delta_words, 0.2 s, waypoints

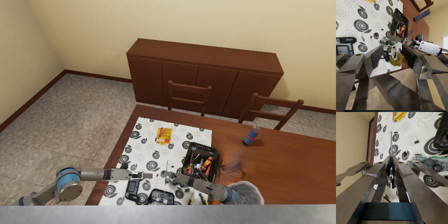R 0 899 337, -56 69 46, 77 64 -4, 4. L -101 787 280, 65 72 23, 76 -63 -15, 48. Base. Camera 1040, 0 75 66, 100 0 0

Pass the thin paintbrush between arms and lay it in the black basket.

R right 11 down 7 away 6 cw 1 tipright 1 close 3 L right 0 open 2 B500500500
